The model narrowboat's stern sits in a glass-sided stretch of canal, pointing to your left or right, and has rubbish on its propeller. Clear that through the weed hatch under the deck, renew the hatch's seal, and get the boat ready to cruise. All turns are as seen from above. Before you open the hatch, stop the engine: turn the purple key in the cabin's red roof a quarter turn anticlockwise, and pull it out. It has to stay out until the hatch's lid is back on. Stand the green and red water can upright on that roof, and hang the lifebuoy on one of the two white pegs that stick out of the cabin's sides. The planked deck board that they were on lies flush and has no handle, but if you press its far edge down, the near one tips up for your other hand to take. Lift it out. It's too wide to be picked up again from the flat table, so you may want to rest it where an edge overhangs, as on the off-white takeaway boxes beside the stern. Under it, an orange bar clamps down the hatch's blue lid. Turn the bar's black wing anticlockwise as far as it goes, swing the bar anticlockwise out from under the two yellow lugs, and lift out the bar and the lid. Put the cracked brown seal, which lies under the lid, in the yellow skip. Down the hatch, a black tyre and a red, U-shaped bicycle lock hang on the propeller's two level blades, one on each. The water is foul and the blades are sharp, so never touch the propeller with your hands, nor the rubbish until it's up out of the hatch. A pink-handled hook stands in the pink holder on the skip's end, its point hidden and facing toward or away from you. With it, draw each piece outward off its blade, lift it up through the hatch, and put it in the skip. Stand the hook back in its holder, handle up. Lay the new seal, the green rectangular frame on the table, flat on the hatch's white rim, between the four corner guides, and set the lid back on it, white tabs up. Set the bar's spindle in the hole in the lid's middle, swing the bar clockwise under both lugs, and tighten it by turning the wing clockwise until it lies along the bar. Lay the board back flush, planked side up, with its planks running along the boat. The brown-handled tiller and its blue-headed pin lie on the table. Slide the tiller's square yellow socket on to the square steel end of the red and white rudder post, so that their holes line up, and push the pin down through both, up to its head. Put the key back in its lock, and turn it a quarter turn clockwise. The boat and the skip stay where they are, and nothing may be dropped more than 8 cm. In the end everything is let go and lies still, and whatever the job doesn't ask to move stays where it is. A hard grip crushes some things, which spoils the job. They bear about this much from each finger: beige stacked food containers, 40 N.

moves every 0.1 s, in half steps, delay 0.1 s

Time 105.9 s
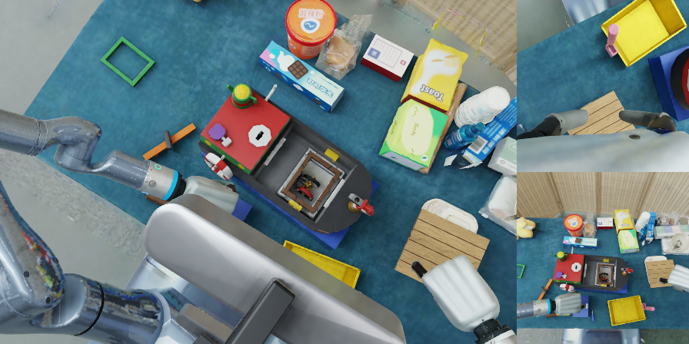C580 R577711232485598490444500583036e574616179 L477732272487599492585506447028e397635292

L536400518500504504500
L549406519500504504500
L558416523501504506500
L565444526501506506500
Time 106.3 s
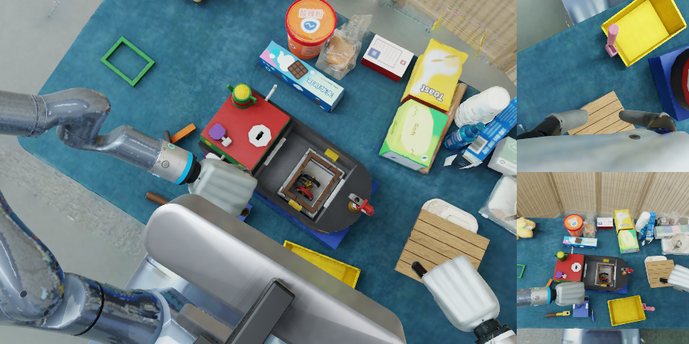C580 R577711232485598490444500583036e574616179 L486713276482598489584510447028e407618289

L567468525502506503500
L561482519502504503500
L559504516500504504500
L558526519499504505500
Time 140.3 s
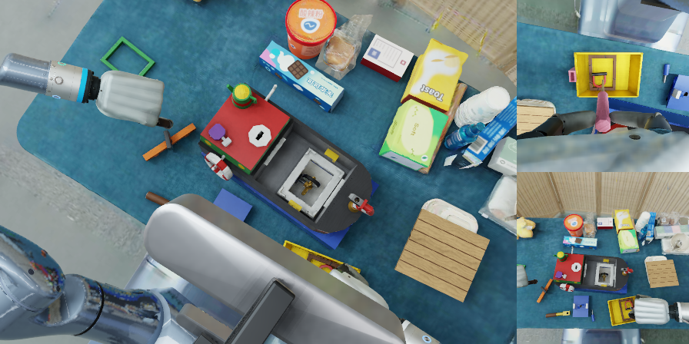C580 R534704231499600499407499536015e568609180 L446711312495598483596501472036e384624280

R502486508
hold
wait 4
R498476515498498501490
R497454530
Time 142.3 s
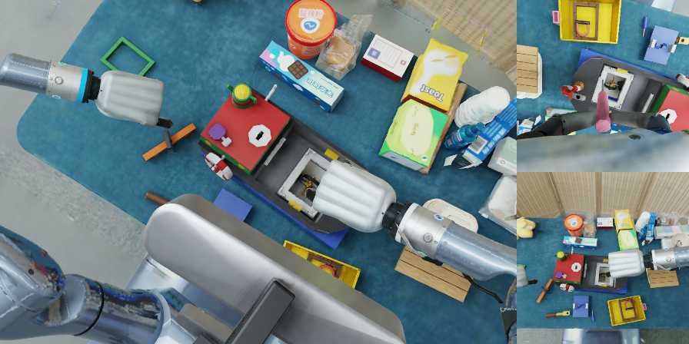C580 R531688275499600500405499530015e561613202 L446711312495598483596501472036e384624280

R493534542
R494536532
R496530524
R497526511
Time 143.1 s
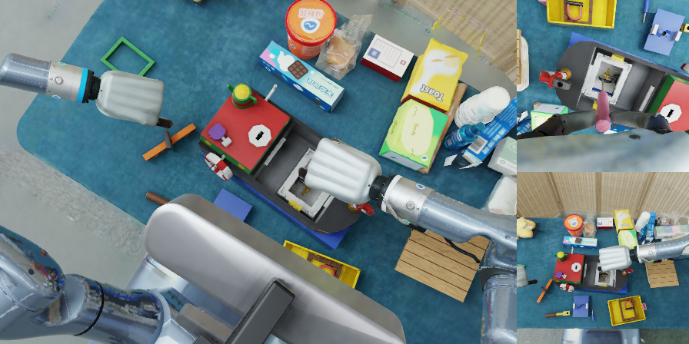C580 R530698281499600499404500529015e561622210 L446711312495598483596501472036e384624280

R501516502
R503514501
R503514501
R501508502
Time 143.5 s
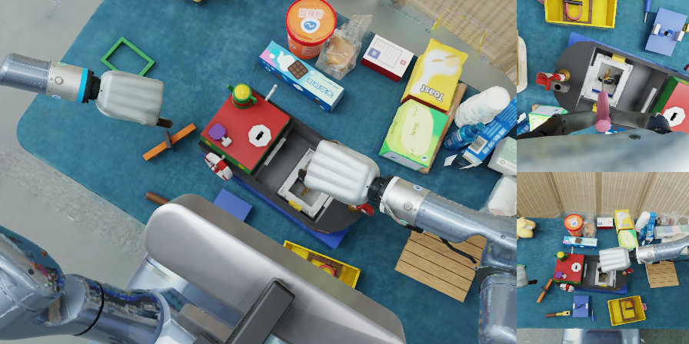C580 R530700281499600499404500528015e561623210 L446711312495598483596501472036e384624280

hold
hold
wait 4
R500530500
R499560498
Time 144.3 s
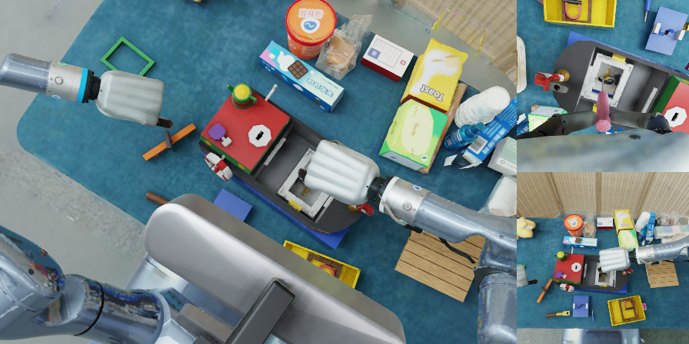C580 R530702282499600500404499529015e562626211 L446711312495598483596501472036e384624280

R500576496
R498572497
R497548499
R497538499
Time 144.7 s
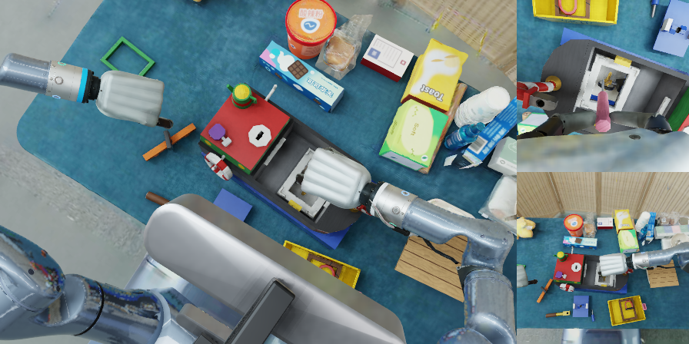C580 R530716281499600499404499529015e563634213 L446711312495598483596501472036e384624280

R498540501
R499544498
R500538500
R503520510
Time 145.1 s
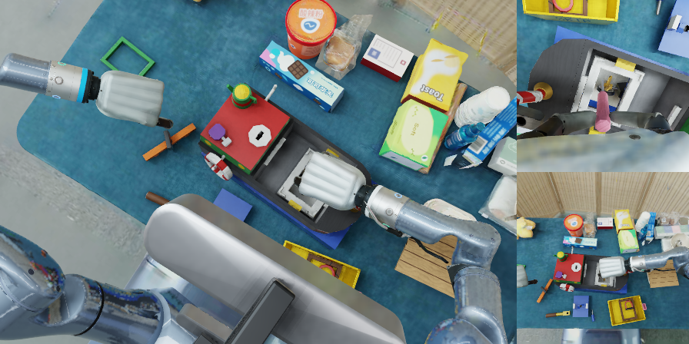C580 R530724282499600500404499529015e563640214 L446711312495598483596501472036e384624280

R505506516500502500490
R508500516500506500490
R509498518500508500490
R508490516500506500490
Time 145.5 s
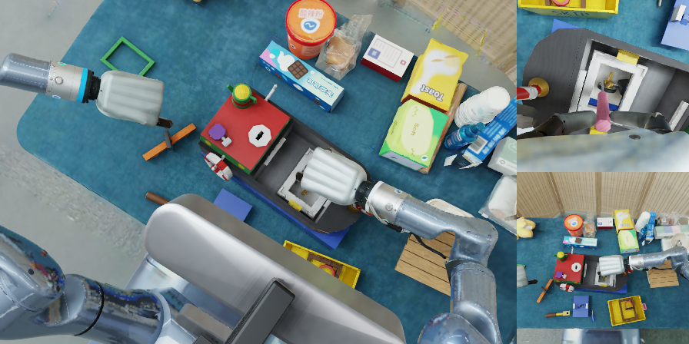C580 R532725285499600500406499533015e563642215 L446711312495598483596501472036e384624280

R505484509500504500490
R504480507
R504480507500504500490
R506484513500506500490
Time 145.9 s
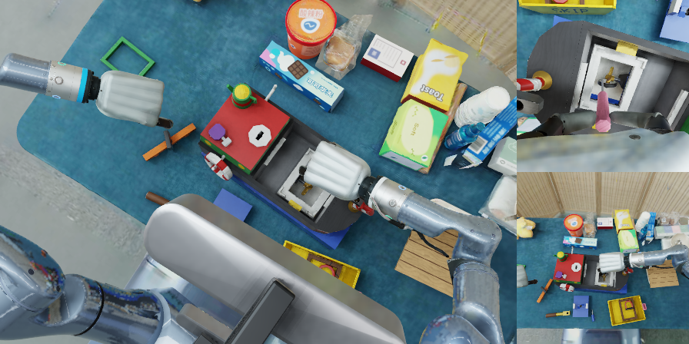C580 R533722286499600499406499535015e563641215 L446711312495598483596501472036e384624280

R509488518500506500490
R511490519502506499490
R509494518502506499490
R499492514
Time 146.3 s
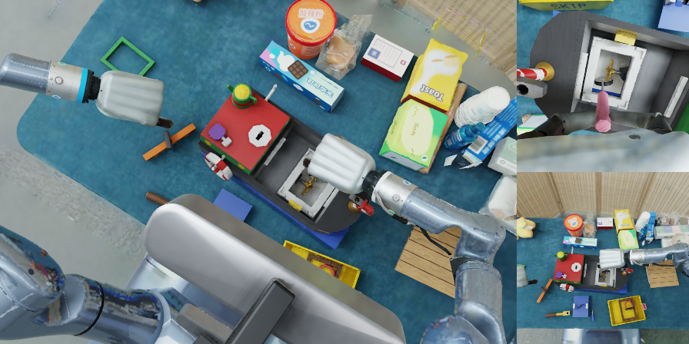C580 R535720289499600500408499540015e562639215 L446711312495598483596501472036e384624280

R489488513500506500490
R485484507
R489482502
R492480498502502499490
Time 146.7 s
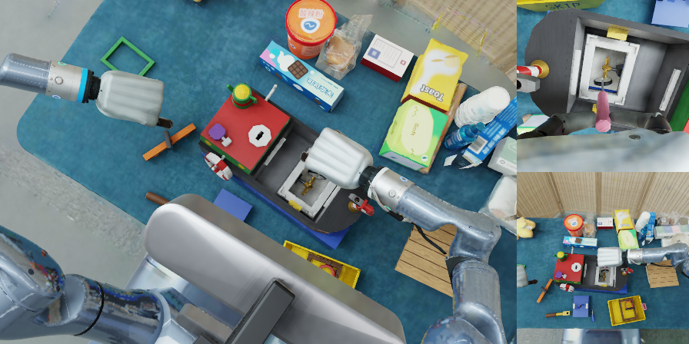C580 R533718290499600499409499542015e562636215 L446711312495598483596501472036e384624280

R493480497500504500490
R497478499
R500478500500504500490
R501480502
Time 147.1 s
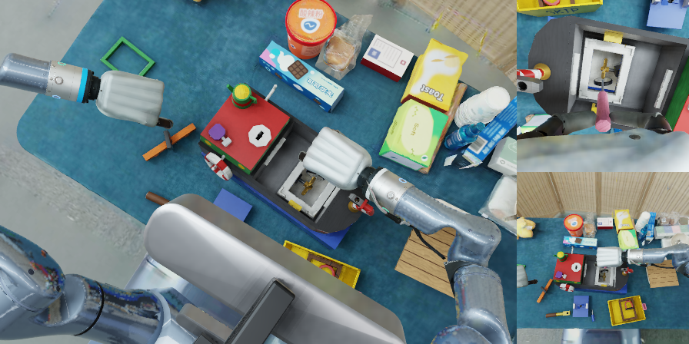C580 R532715290499600499411499545015e562632213 L446711312495598483596501472036e384624280

R503484505502504499490
R503480505
R501472502
R498468501500502500490
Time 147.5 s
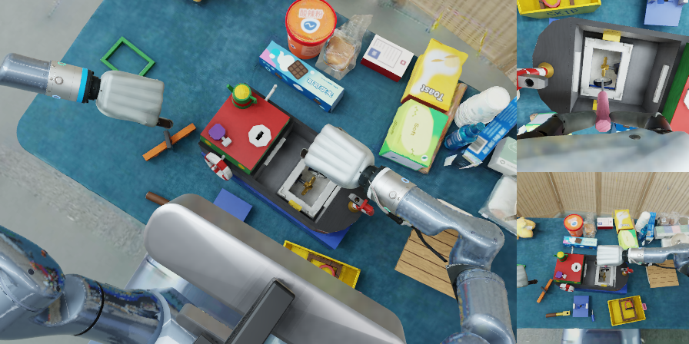C580 R532711290499600500411499547015e562628212 L446711312495598483596501472036e384624280

R497470499
R499462498
R500454496501502497490
R497448495
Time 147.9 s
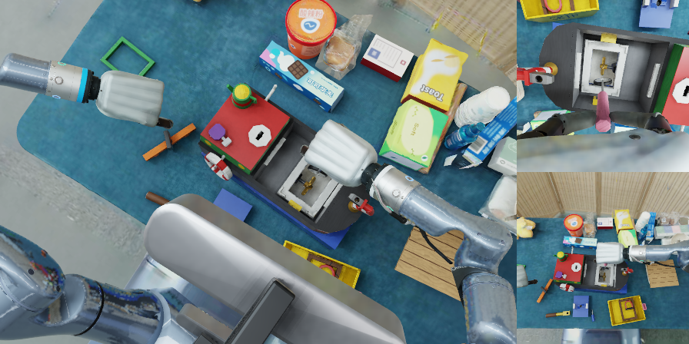C580 R531703290499600499412499548015e561622210 L446711312495598483596501472036e384624280

R497444495
R498428492503502498490
R496412489505504497490
R495410491505504497490
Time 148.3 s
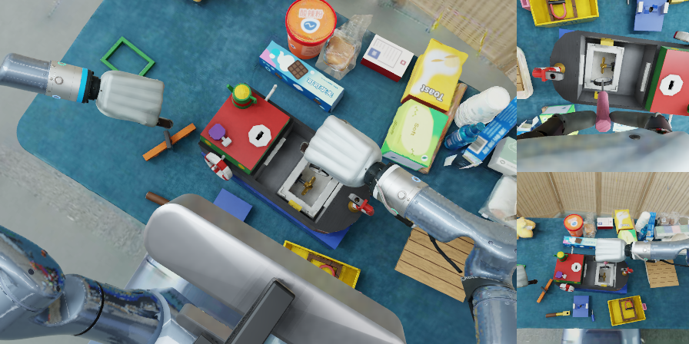C580 R530689288499600501413499549015e559613205 L446711312495598483596501472036e384624280

R496416493504504495490
R500452496
R502484499
R502502496
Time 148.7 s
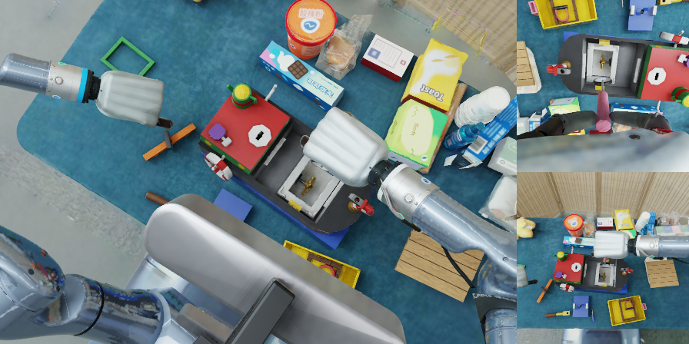C580 R529679287501600502414500551015e556605199 L446711312495598483596501472036e384624280

hold
hold
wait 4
R489500474502496499490
R478500448504492500490
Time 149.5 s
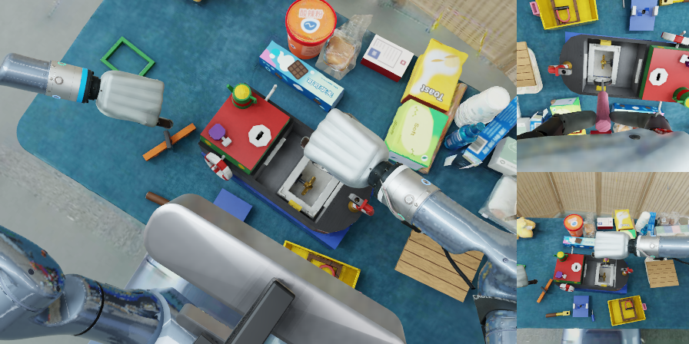C580 R529679285503600503413501550015e556604197 L446711312495598483596501472036e384624280

R471496436503492501490
R472496435503492501490
R483496461
R483496461503496501490
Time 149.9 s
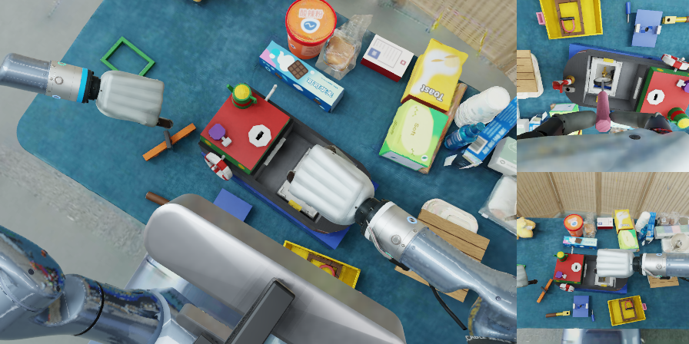C580 R524679273502600505410500544015e557600189 L446711312495598483596501472036e384624280

R477496446504494500490
R482496459
R483496461502496499490
R477498446503492498490
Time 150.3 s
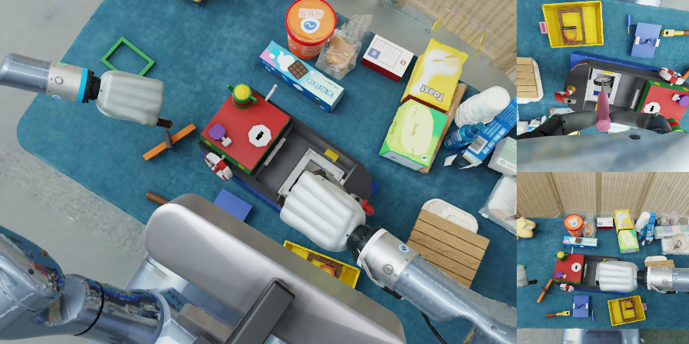C580 R520679264504600508409500541015e557598183 L446711312495598483596501472036e384624280

R482498459503494501490
R489502458501496502490
R486506441503494501490
R488504456
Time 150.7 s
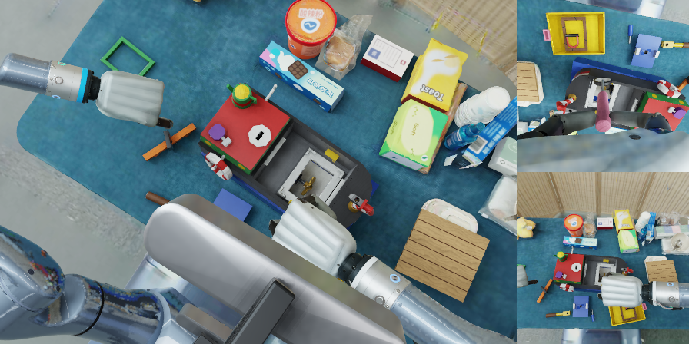C580 R516679253504599510407500536015e556596177 L446711312495598483596501472036e384624280

R503512458497500502490
R511520444497498502490
R507516458
R513518464497500502490
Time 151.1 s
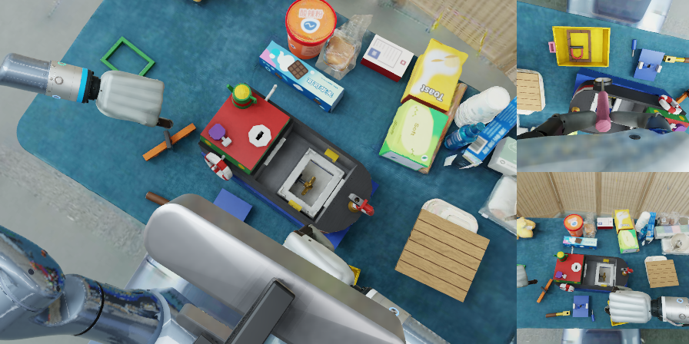C580 R517682245503600509406500534015e557596172 L446711312495598483596501472036e384624280

R522528452495500503490
R515522463
R515522463495502503490
R521528450495500503490
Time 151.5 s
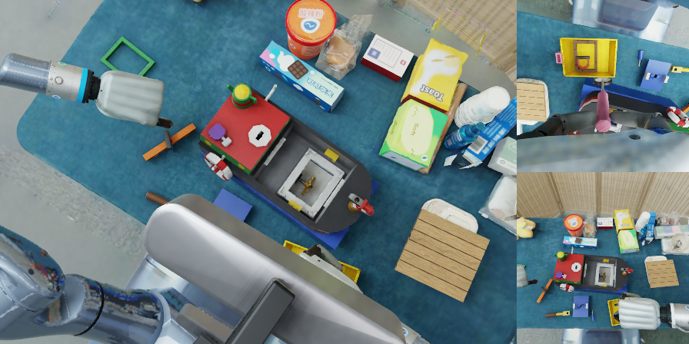C580 R521687237502600507406500534015e558597171 L446711312495598483596501472036e384624280

R518522464
R516522465495502503490
R521530453495502503490
R515524463
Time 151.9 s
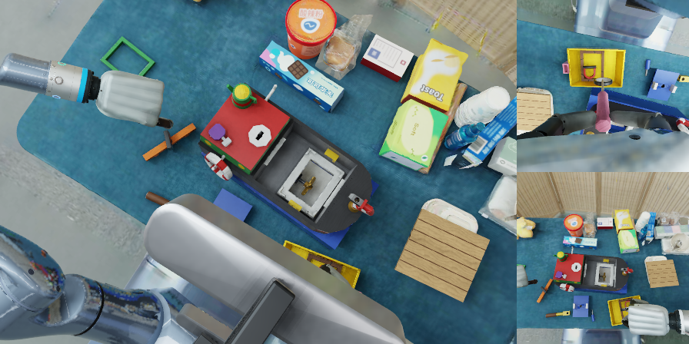C580 R525693228501600503406500535015e560599170 L446711312495598483596501472036e384624280

R513528467495500503490
R517540459
R512530469
R506538480496502505490
